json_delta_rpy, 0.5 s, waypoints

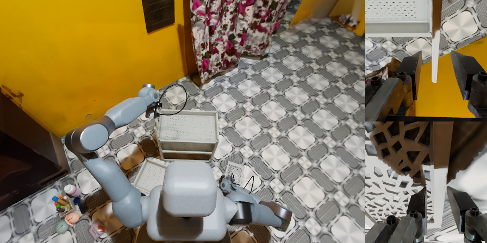R 332 -339 19, 47 -17 -87, 34 94 0, 25. L 594 180 591, 42 -1 -91, 2 100 0, 31. Camera -104 22 1591, 52 -1 -86, 1 -100 1

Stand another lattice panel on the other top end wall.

{"right": {"position": {"x": -0.1, "y": 3.1, "z": -3.3}, "rotation": {"roll": 0.0, "pitch": -0.3, "yaw": 0.0}, "grip": 0.25}, "left": {"position": {"x": 0.5, "y": 0.1, "z": 0.1}, "rotation": {"roll": 0.2, "pitch": 0.5, "yaw": -0.5}, "grip": 0.32}}
